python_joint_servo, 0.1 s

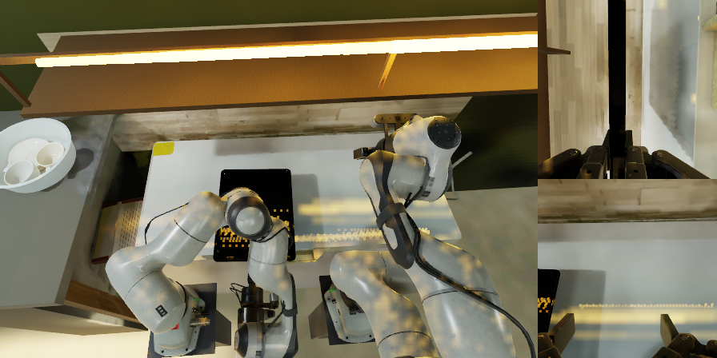R joints -6 -64 -7 -161 -1 125 -10, 350 -367 404, 48 1 -88, -1 -100 -2, 88. L joints -46 67 -55 -149 93 40 -103, 144 33 97, 100 -7 -3, -3 0 -100, 15. Camera -172 -8 1152, 52 -3 -85, -6 -100 0
right.servo_j([-0.102, -1.112, -0.130, -2.812, -0.013, 2.179, -0.169])
right.gripper.move(0.088)
left.servo_j([-0.805, 1.177, -0.952, -2.598, 1.615, 0.696, -1.802])
left.gripper.move(0.015)

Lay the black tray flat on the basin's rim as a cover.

left.servo_j([-0.674, 1.127, -1.014, -2.594, 1.598, 0.722, -1.746])
left.gripper.move(0.000)
